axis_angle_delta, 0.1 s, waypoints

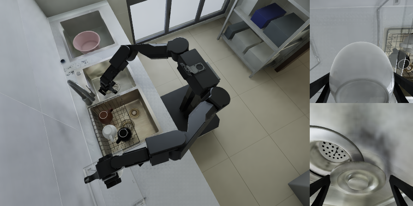R 659 -390 16, 9 -16 -98, 87 49 0, 99. L 767 281 373, 9 1 -100, -2 -100 -1, 94. Base. Camera 564 360 1221, -17 -35 -92, -90 44 0

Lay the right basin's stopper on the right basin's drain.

right position: 0.1 0.0 0.0; rotation: 0.38 -0.23 -0.90 0.6
left position: 0.1 0.2 -0.6; rotation: 0.21 0.85 0.48 0.2; gripper: 5.2
base: 0.0 0.0 -0.1
